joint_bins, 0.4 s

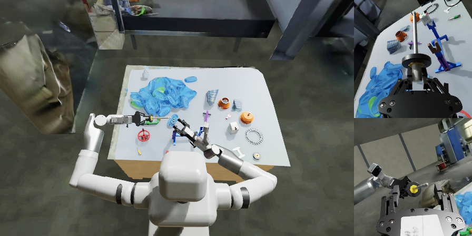R joints 31 50 -68 -114 73 -30 12, 395 22 313, 49 77 40, 86 -37 -35, 60. L joints -32 63 27 -85 -41 -22 -71, 448 213 278, 23 -94 -26, -84 -6 -54, 16. Camera -122 19 1243, 51 1 -86, 3 -100 1

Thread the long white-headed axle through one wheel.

132 131 127 128 102 124 124 108 122 131 145 149 122 127 117 0
